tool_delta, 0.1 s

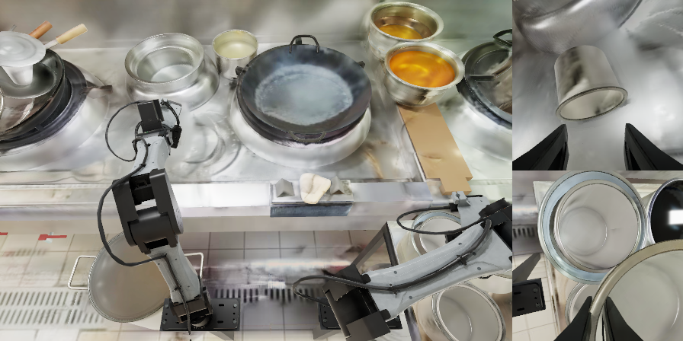R 422 602 198, 31 92 26, 95 -30 -6, 10. L -311 700 632, -19 64 74, 92 38 -9, 43. Camera 859, -2 83 56, 100 3 0

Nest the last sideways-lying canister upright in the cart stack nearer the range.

R491511504501501522490 L456481522511491484501
